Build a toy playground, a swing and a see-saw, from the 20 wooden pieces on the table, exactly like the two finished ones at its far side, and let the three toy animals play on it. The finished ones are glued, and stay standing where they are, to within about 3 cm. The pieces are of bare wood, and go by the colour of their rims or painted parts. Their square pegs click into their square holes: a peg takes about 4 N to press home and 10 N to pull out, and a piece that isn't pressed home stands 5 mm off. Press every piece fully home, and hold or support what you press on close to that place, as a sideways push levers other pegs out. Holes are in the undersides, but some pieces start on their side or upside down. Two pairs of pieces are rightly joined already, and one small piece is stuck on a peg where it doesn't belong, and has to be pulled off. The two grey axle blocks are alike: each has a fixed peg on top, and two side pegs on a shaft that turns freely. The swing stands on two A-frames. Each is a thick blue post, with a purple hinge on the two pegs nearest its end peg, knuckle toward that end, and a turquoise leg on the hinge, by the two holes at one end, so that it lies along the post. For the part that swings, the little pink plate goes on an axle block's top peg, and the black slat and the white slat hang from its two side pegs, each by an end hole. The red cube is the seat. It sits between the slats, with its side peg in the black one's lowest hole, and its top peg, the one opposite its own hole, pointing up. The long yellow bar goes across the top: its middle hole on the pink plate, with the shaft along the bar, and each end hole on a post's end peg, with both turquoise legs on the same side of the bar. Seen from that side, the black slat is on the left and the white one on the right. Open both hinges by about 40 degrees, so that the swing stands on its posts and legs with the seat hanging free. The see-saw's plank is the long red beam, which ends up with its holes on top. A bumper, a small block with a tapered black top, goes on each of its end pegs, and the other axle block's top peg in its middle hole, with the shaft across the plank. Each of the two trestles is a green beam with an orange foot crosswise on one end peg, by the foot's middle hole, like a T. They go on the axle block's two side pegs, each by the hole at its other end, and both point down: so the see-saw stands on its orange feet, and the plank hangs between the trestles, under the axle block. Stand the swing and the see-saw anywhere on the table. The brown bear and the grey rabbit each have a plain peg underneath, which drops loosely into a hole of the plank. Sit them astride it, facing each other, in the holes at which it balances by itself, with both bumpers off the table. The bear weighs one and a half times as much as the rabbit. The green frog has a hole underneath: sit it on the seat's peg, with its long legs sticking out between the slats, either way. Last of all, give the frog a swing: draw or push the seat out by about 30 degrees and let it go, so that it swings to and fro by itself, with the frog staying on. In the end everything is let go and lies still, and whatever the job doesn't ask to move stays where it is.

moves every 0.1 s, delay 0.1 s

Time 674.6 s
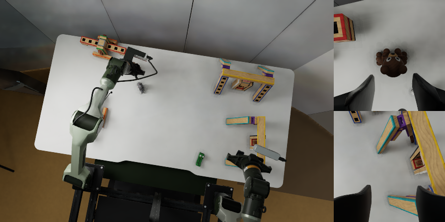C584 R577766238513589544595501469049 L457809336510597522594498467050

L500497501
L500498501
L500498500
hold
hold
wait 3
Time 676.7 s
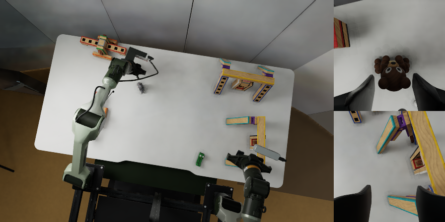C584 R577766238513589544595501469049 L458815338510597523594499466050

L501504502
L501503502
L500503502
L500504501
L500503501
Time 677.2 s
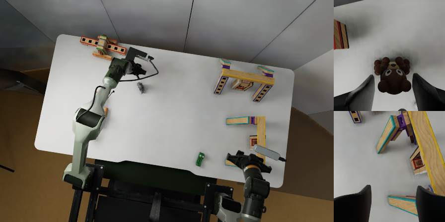C584 R577766238513589544595501469049 L458816338510597523594499466050

L500502501
hold
hold
hold
hold
L500500499500501500460
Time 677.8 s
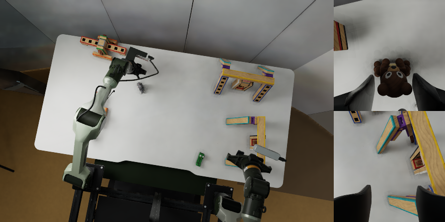C584 R577766238513589544595501469049 L458816339510597524594499466050

L500500499500501500460
L499500499500501500465
L499500499500501500468
L499500499500500500468
L500500499500500500468
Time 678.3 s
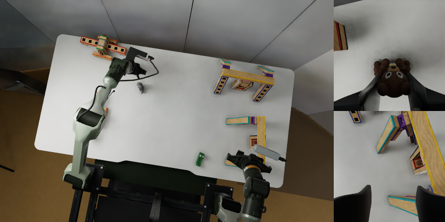C584 R577766238513589544595501469049 L458816339510597524594499466033

hold
hold
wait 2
L498488498
L496476497
L483466486499500501490
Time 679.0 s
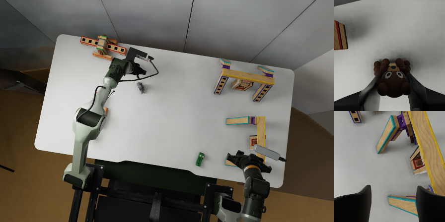C584 R577766238513589544595501469049 L458815338510597523594499466033

L472459477498499501490
L465465472
L464472471497498501490
L468478471497498500490
L472481471
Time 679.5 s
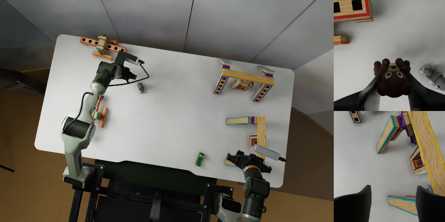C584 R577766238513589544595501469049 L447803328507597521594500467033

L472481471499498499490
L473482472499498499490
L474482473
L475483472501498498490
L475484471501497498490
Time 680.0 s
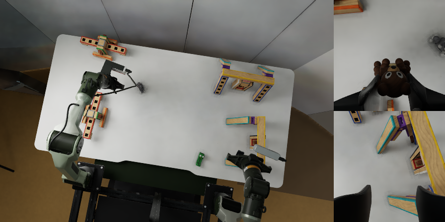C584 R577766238513589544595501469049 L435797315506598518595500468033

L476485470502497498490
L477486469502497498490
L477487469502498499490
L479489468502497499490
L479491467503497499490
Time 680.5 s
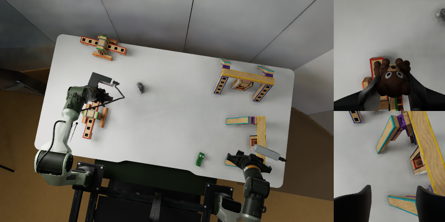C584 R577766238513589544595501469049 L424792301506598518596499471033

L480492466503497498490
L482494465503497498490
L483495464503497498490
L484497464503497499490
L486500464504497499490
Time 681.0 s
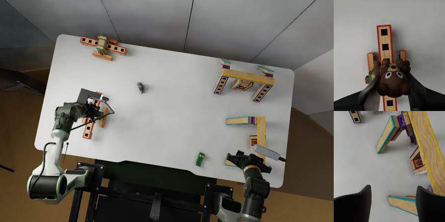C584 R577766238513589544595501469049 L415790284507598520597499475033

L488502466504497499490
L490503470503497499490
L493502477503498499490
L496505484502498499490
L498507489
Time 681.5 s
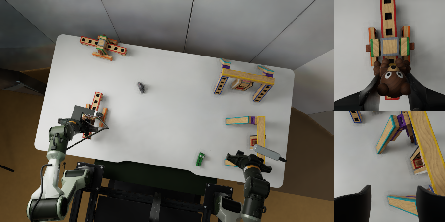C584 R577766238513589544595501469049 L410791270506597523597500477033

L499508492
L499506494
L499505496
L499504497501498499490
L500504498
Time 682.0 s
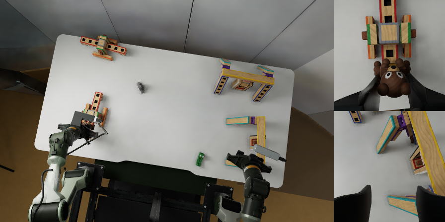C584 R577766238513589544595501469049 L410795265506597523597499478033

L500504498
L500503498
hold
L500499502
L500498504
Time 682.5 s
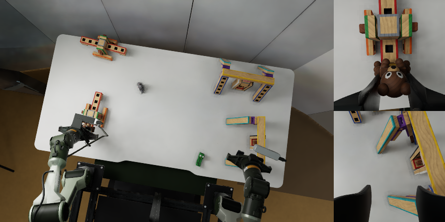C584 R577766238513589544595501469049 L409797263506597523598499478033

L500498504
L501498504
L501498504
L501498503
L500498503
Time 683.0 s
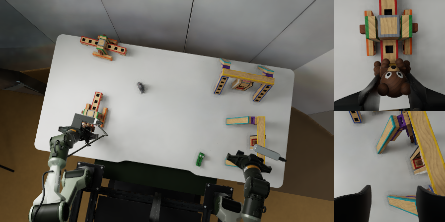C584 R577766238513589544595501469049 L409797263506597524598499479033

L500498502
L500498502
L500498502
L500499502
hold
